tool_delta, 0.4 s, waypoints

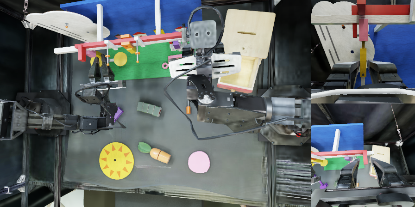R -13 556 174, -3 65 76, 100 0 3, 35. L -343 664 186, -4 -18 98, 100 0 4, 13. Camera 875, -23 97 5, 97 23 0

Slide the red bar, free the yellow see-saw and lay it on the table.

R500500500500500500499 L504499501500500499487
